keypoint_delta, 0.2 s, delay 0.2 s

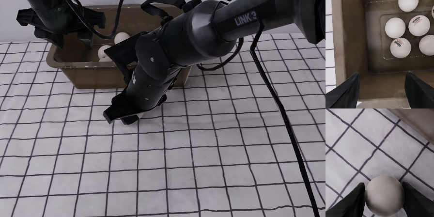R -69 420 393, -29 89 34, 75 0 66, 39. L -175 322 484, 3 91 41, 100 1 -9, 50. Camera 443, -2 73 69, 100 3 0

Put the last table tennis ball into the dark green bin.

R509445493511501511507498501 L474487478513499498497500504
